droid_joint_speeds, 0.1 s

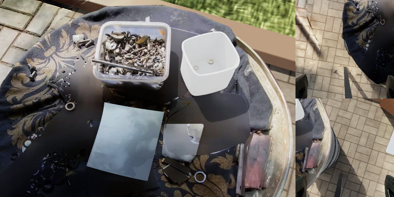R joints -14 74 92 -79 -7 -14, 276 -357 289, 49 1 -87, 3 -100 1, 86. L joints 4 78 93 -83 6 9, 276 313 275, 40 -8 -91, -12 -99 3, 85. Camera 14 -54 699, 51 5 -86, 8 -100 -1

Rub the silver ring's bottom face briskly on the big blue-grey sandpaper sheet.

[-0.04, -0.17, -0.39, 0.32, -0.21, -0.21, 0.23, -0.53, -0.02, -0.25, 0.15, -0.07, -0.12, 0.23]
